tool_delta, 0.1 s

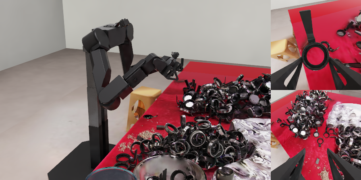R 218 510 1618, 70 65 30, 32 9 -94, 60. L 342 681 2362, 58 60 56, 69 0 -72, 72. Base. Camera 835, 0 34 94, 100 0 0

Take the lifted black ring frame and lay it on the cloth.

L479501514500500500459 B500500500
